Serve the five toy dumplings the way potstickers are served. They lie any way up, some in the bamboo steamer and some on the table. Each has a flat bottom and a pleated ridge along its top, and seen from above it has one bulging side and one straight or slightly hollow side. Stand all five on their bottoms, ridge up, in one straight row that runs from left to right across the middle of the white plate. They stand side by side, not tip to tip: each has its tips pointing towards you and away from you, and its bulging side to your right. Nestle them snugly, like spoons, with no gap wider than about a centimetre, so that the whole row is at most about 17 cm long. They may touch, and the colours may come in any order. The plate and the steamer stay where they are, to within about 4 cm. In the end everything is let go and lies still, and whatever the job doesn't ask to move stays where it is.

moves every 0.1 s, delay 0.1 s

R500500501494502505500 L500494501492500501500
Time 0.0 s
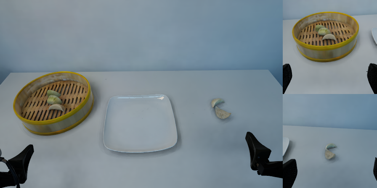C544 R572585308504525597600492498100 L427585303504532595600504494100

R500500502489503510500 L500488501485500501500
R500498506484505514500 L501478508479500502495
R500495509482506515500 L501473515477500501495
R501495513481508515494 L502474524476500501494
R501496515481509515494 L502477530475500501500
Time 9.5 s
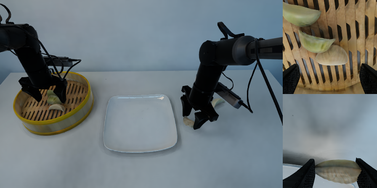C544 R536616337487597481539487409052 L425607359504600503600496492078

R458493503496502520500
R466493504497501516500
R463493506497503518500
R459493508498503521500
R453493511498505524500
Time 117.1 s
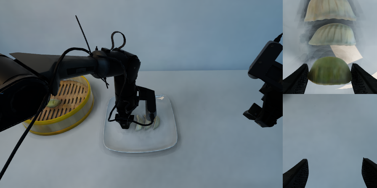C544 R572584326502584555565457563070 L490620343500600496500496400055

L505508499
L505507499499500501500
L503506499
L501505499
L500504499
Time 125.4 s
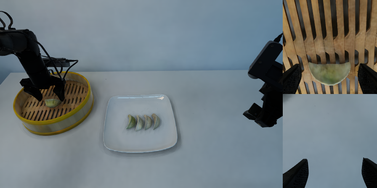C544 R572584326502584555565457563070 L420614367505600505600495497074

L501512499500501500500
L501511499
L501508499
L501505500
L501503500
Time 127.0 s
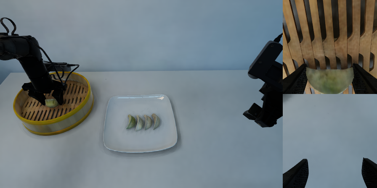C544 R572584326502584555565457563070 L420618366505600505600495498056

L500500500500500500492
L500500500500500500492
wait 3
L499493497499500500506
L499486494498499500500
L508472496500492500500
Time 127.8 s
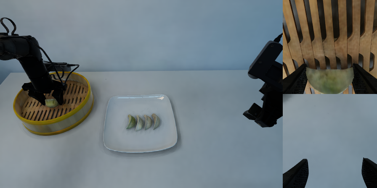C544 R572584326502584555565457563070 L420618366505600504600495498056

L517459500503485499500
L526459502505479498500
L533466500504477497500
L536475497502475496500
L536479494501474496500
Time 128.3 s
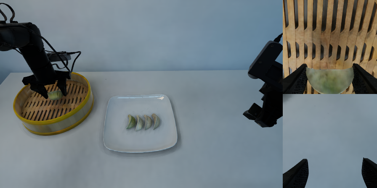C544 R572584326502584555565457563070 L427608366505599509598493519056

L536480494501474495500
L536480493502474495500
L535483491501475495500
L535486489500475495500
L535490489499475494500
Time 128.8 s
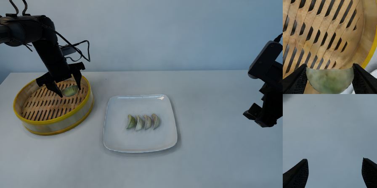C544 R572584326502584555565457563070 L441602364507599512585488552056

L535492489499474494500
L534495489498474494500
L534497489498474494500
L534501488498475494500
L533503488498475494500
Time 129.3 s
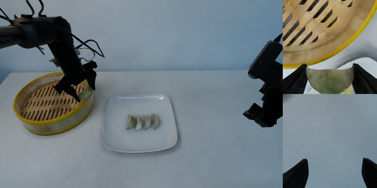C544 R572584326502584555565457563070 L454602359509599511561486578056

L533506488497475495500
L532508487496475495500
L531510485496475496500
L531513484495475496500
L529514483494475496500
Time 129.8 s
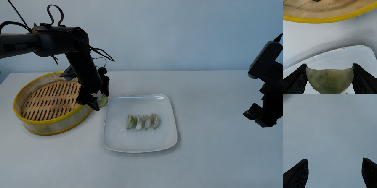C544 R572584326502584555565457563070 L466607353511599509530488594056

L526514484494478497500
L519512488495483498500
L515512490497488499500
L512511493498491499500
L511511494499494499500
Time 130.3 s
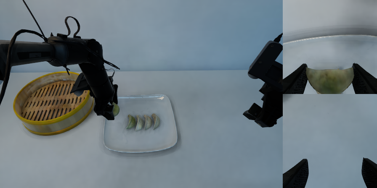C544 R572584326502584555565457563070 L475612347512599506506493600056

L509510495499495499500
L506507496499497500500
L503507496
L501507496
L500509496498499501500
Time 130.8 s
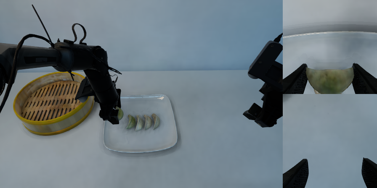C544 R572584326502584555565457563070 L477615346512599506501494600056

L500510496
L500507497
L500504498
L501502498
L501501499
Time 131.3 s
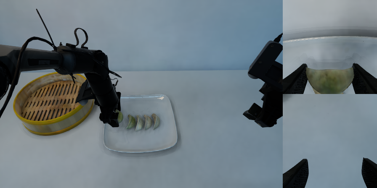C544 R572584326502584555565457563070 L477617345512599505500495600056

hold
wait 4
L500504501500500499500
L501507503501501498500
L501507504
L500507502
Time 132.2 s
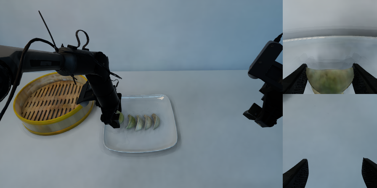C544 R572584326502584555565457563070 L478619345513599505499495600056

L500507500
L500508499500501500500
L500508499
L502506499
L503504500
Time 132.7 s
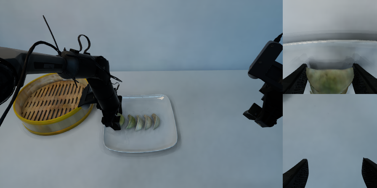C544 R572584326502584555565457563070 L478622345513599505499496600056

L503502500
hold
hold
L501499502
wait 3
L500499501500501500515
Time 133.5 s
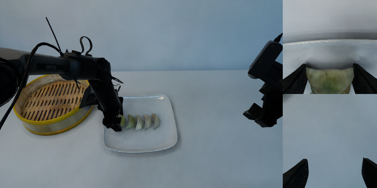C544 R572584326502584555565457563070 L479623344513599504500496600056

L500500501500501500515
L500499501500500500509
hold
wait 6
L496494497498500501500
L493489494496500502500
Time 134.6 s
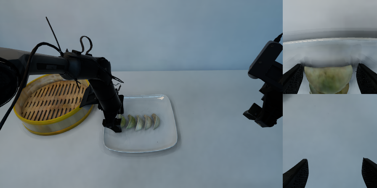C544 R572584326502584555565457563070 L479622345513599505501495600070

L485471499501498500500
L478455506506496499500
L461450508511492498500
L447455503512489499500
L451470496509490500500
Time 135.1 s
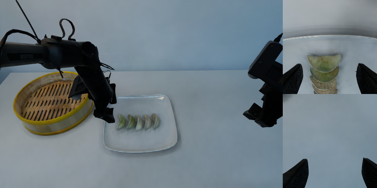C544 R572584326502584555565457563070 L472609346515598511495490599070

L463481496507493501500
L475488497506495501500
L482491497505496501500
L485492498504497500500
L486493499503498500500
